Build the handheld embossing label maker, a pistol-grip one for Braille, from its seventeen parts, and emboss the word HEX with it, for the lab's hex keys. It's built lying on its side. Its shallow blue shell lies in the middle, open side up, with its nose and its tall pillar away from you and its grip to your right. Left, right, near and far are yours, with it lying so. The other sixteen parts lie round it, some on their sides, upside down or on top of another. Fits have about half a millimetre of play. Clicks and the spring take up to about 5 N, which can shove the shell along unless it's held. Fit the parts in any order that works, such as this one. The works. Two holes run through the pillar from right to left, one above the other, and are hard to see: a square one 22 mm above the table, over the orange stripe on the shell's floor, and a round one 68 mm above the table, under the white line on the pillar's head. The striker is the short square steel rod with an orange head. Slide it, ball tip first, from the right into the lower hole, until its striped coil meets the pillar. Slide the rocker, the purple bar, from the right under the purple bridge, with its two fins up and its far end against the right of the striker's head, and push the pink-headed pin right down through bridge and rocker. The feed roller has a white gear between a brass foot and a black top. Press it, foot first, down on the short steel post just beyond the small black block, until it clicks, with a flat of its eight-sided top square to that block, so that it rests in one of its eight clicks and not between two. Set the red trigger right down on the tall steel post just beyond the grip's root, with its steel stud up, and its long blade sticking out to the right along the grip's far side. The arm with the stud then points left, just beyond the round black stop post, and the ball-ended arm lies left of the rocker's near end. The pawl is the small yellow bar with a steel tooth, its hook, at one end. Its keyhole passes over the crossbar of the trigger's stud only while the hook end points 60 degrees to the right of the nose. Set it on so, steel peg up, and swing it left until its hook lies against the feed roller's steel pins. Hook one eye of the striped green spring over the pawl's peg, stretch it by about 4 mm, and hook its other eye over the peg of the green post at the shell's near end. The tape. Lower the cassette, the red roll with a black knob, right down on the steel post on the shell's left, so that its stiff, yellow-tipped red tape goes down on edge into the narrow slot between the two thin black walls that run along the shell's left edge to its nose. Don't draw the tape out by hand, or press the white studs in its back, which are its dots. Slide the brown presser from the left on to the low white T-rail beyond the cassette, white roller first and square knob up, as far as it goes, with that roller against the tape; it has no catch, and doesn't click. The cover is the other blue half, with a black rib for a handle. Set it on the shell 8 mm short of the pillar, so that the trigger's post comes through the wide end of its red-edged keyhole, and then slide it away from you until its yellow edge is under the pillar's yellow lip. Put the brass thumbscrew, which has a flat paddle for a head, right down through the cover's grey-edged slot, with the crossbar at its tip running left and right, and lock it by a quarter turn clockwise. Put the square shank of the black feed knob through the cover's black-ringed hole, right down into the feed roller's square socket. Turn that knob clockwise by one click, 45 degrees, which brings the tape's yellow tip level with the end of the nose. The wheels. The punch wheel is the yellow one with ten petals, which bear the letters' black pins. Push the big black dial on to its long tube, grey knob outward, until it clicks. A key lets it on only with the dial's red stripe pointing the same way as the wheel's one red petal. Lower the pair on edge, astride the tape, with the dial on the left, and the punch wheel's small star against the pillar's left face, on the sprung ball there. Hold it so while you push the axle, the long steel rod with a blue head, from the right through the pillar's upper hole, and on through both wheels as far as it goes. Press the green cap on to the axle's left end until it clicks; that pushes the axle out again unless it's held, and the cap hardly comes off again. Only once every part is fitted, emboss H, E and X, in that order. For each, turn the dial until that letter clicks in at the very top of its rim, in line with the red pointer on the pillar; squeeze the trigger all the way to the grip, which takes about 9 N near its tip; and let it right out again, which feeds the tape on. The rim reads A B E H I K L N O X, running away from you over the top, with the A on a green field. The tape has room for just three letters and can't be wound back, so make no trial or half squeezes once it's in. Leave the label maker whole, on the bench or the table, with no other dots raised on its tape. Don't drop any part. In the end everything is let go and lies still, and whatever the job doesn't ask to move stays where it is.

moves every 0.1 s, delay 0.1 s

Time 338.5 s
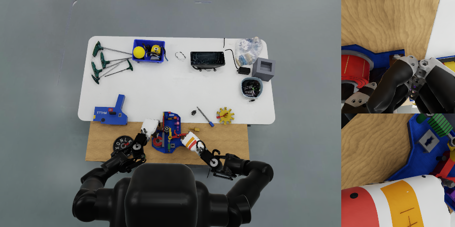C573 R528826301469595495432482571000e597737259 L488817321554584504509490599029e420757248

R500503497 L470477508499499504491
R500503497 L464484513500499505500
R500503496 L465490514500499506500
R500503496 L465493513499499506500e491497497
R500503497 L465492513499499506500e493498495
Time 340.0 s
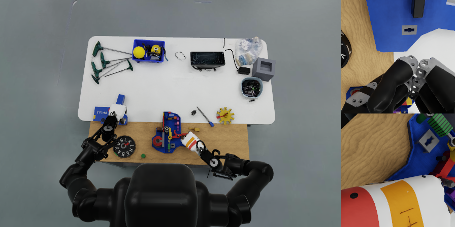C573 R528826301469595495432482571000e597737259 L439805337529596501505498600027e403747251

R500503496 L465493514499498506500
R500503497 L479495509500499503500
R500503497 L483495508500499502500
R500503496 L481496508500499503500
R500503496 L480495509500499503500
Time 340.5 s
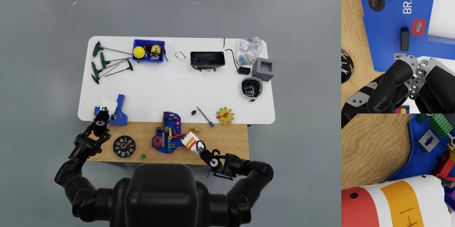C573 R528826301469595495432482571000e597737259 L426803341522598500503500600027e399743253

R500503497 L485496507500500503500
R500503497 L488500505
R500503496 L491503504500500501500
R500503496 L493504504500499501500
R500503497 L495503503
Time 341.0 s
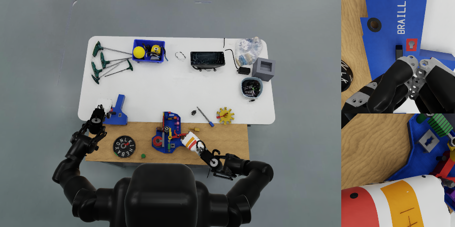C573 R528826301469595495432482571000e597737259 L420803343518598499502500600027e398741255

R500503497 L499503502e499496505
R500503496 L502505502e499496505
R500503496 L499503504
R500503497 L499503503
R500503497 L501502501
